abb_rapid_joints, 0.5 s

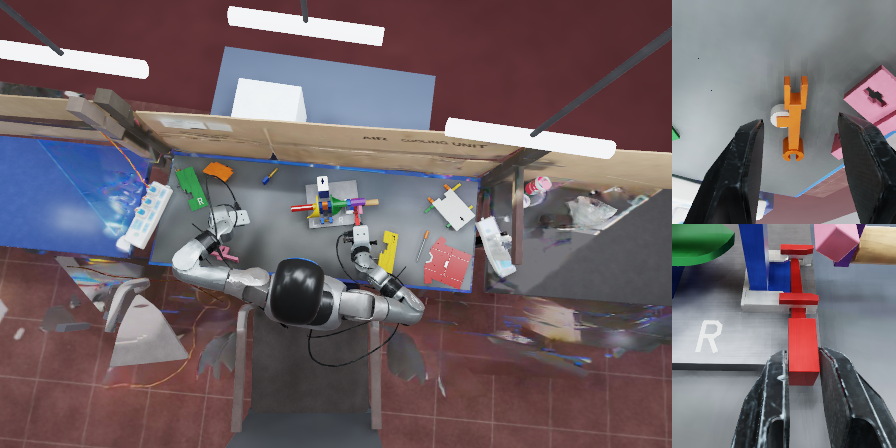R joints -4 -56 44 -37 53 12 -41, 251 -120 30, 83 21 -52, 25 -97 2, 14. L joints -51 102 -66 -31 -9 62 -69, 158 333 58, -16 25 -95, -88 -48 1, 36. Camera 55 -72 1270, 15 2 -99, 15 -99 0
T_ROB_R: MoveAbsJ [-3.6,-56.1,44.0,-36.8,52.9,12.2,-41.3], vmax, fine, tool0;
T_ROB_R: g_MoveTo 13.9;
T_ROB_L: MoveAbsJ [-51.4,102.2,-65.7,-30.5,-8.5,62.5,-69.4], vmax, fine, tool0;
T_ROB_L: g_MoveTo 35.6;

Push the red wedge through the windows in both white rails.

T_ROB_R: MoveAbsJ [-8.0,-54.1,43.3,-34.2,55.5,14.4,-41.1], vmax, fine, tool0;
T_ROB_R: g_MoveTo 0.0;
T_ROB_L: g_MoveTo 35.4;
